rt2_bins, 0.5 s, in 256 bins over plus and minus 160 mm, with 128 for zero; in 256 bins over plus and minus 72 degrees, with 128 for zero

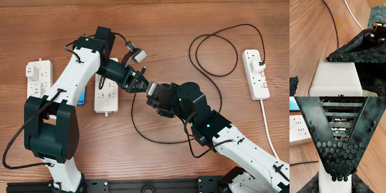R 300 -13 160, 61 60 -52, 79 -46 40, 27. L 313 16 175, -25 -83 -50, -55 -30 78, 78. Camera 47 29 905, 30 -1 -95, -3 -100 0

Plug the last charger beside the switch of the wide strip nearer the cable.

0 128 128 128 128 128 128 255 128 127 128 128 128 128 243
